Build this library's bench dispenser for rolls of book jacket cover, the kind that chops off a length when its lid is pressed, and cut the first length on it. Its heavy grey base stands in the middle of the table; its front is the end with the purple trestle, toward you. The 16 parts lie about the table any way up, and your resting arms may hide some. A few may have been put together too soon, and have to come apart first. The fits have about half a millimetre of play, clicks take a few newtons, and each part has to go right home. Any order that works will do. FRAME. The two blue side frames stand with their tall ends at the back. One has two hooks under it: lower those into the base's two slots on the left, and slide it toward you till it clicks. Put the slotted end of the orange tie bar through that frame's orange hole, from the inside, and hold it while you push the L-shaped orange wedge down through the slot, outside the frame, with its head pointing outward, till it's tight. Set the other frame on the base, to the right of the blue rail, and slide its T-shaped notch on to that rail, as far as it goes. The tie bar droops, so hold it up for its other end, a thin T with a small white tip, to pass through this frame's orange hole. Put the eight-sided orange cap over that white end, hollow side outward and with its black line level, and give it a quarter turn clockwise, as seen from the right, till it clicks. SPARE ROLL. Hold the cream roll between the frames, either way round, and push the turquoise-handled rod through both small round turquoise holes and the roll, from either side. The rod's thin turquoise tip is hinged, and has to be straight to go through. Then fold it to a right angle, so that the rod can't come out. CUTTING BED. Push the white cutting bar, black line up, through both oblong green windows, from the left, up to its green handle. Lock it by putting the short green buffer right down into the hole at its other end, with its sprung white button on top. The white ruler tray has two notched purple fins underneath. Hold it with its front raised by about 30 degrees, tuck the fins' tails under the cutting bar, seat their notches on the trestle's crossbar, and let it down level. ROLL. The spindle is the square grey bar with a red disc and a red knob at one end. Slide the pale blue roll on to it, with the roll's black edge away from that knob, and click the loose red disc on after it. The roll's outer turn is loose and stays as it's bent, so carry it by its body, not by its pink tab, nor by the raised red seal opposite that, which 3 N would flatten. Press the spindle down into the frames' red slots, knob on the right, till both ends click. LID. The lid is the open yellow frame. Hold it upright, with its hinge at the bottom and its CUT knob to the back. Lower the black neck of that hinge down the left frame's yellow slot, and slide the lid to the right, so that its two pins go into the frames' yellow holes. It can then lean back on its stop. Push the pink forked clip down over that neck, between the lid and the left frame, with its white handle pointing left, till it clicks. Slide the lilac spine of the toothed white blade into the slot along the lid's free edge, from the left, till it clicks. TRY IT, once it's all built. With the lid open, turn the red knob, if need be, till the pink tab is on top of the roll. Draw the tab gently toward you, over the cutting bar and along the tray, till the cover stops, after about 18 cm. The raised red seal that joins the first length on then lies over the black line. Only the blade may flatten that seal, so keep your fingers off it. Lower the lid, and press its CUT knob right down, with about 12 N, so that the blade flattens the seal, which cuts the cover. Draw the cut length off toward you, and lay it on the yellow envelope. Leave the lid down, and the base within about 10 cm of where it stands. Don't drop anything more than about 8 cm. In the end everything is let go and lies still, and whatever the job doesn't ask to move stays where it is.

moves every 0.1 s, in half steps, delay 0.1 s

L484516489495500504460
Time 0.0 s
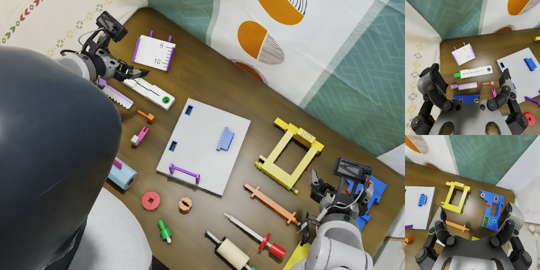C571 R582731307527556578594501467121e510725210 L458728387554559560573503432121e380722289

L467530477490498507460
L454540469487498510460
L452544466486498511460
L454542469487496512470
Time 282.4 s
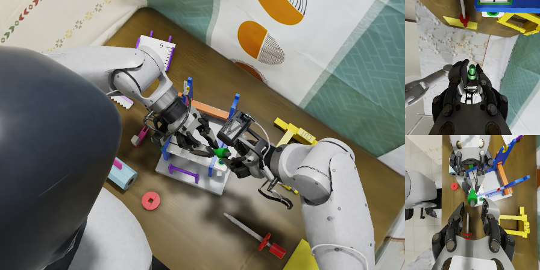C571 R516720317438571533560516578039e563679218 L510728320566547441558519579013e389689351

R491512504
R492508503
R494510505
R491512504
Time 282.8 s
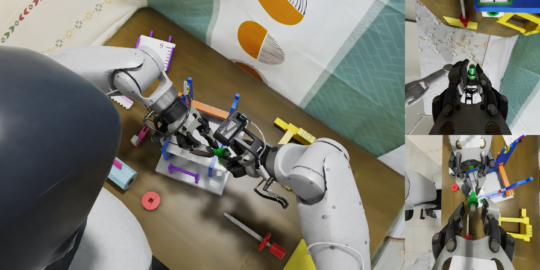C571 R514722318438571533560516578039e563680219 L510728320566547441558519579013e389689351

R491510504
R494506502500500503462
R498502501500500503462
R500502500500500500475
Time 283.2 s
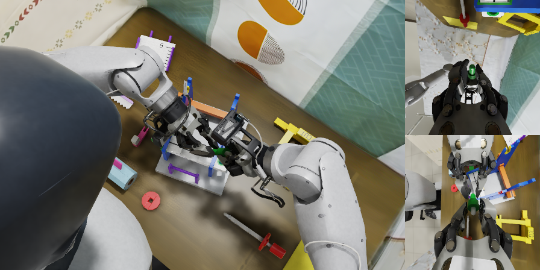C571 R513723318437570533560517578025e563681219 L510728320566547441558519579013e389689351

R500502500500500500476
R500502500500500500476
R500502500500500500476
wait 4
L502500499500500500514
L502500499500500500513
L502500499500500500510
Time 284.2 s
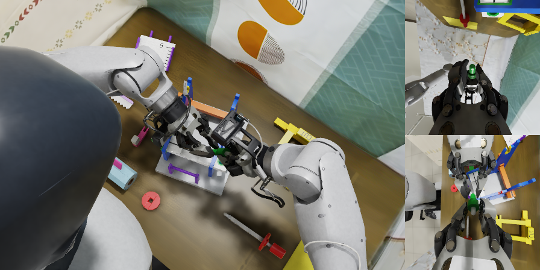C571 R513724318437570533560517578025e562681219 L510727320566546441558519579023e389689351

hold
hold
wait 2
L490494510
L479486518
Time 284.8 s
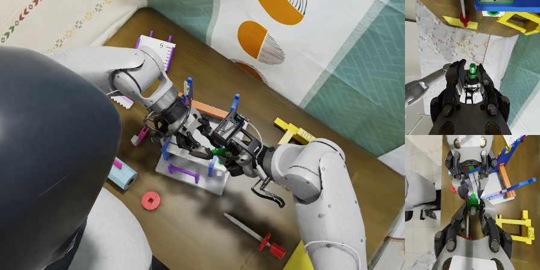C571 R513724318437570533560517578025e562681219 L509727320566546441558519579024e388688352

L464476532
L456470541
R501510502495496494490 L464476555497492500500
R501520504492490486490 L475484559493482498500
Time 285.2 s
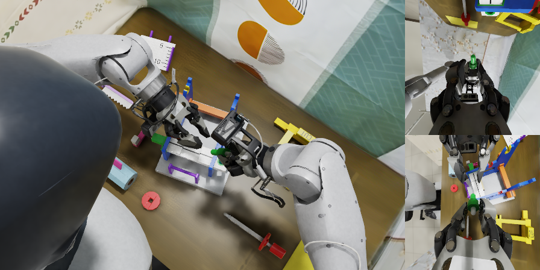C571 R513724318438572531559517579025e562681221 L502722328567546442556520580024e381685352

R499524508491486482490 L474494562493478498500
R500524510490486480490 L469502566494478499500
R502522509493486480490 L471504565494478499500
R502520509493488480490 L468510564497478500500
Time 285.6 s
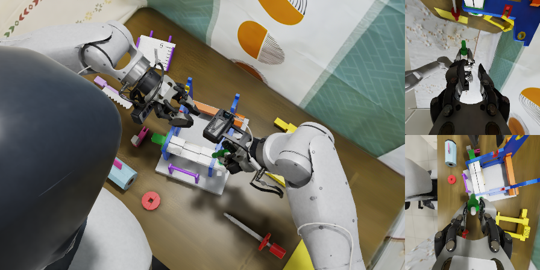C571 R514730319446582520553515583025e562681229 L497721341576542451544522587024e373682351

R500520507494488479490 L464518562497478500500
R500520507494488479490e503472540 L461520562496478501500
R500520507493488478490e505464539 L457524560497480502500
R508518507493490475490 L456526558500480503500
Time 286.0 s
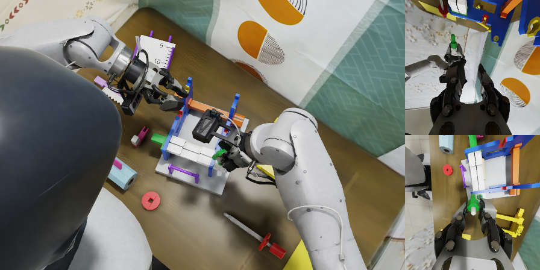C571 R514734320458590511548512587025e562679237 L490724353583541462530524592024e365680349

R503516508495490476490 L456528558500480503500
R500516507495490476490 L454530555500482503500
R500516507496492475490e499464538 L451532555502482503500
R500516507497492477490e499456538 L449532551502482503500
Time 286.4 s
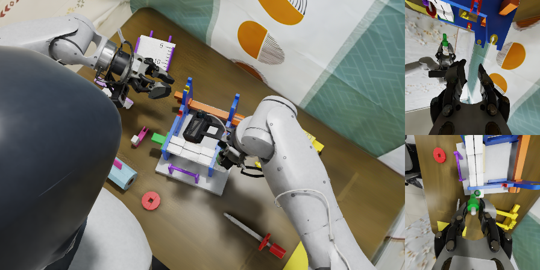C571 R514738321473596505544507590025e561675245 L481729364587542474517524596024e359678347

R506516505498490474490 L449532549502484503500
R504516505496492475490 L446534548502484503500
R501516504496492475490 L446534548501484504500
R499516506497494480490e489464536 L447536543501486504500
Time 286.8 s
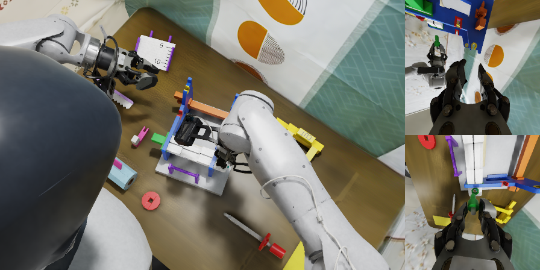C571 R516741321491600502539502592025e559670252 L471735374589543484506523597024e354676344

R498514504499496486490e495456529 L452534536502488503500
R507510502500498487490 L457530530504490505500
R505508504500498490490 L465526524502492503500
R501506502e495470516 L476518515
